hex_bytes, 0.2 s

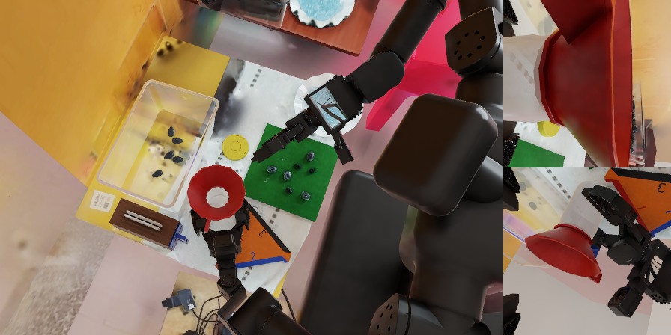R 3 1117 382, -79 43 -43, -20 -85 -49, 82. L -88 1277 337, -16 21 96, 99 0 16, 71. Camera 1317, 0 95 31, 100 0 0

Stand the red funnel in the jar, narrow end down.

7BA7F97E58478CC9B20008097FE801800800800A51
